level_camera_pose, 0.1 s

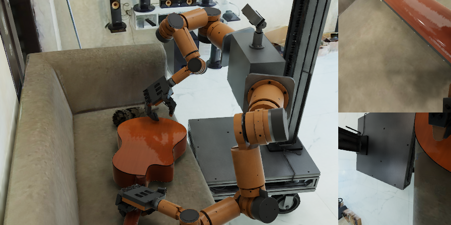R -20 1123 1624, 49 87 3, 76 -42 -49, 75, tips -94 -68 154, -119 -143 152, -96 -163 149, -37 -90 42, -19 -109 34. L -136 1252 1061, -9 98 -15, -100 -8 5, 36, tips -99 83 139, -121 142 142, -82 144 143, -38 90 38, -18 109 35. Camera 1279, 0 56 83, 100 0 0
R495781656549587503576458451075t500500500i500500500m500500500r500500500l500500500 L466813515491598485400492505036t500500500i500500500m500500500r500500500l500500500

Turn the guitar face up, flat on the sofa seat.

R496782656549587502576458451075r500500501 L466813515491598485400492505021t500500501i500501501l500500499
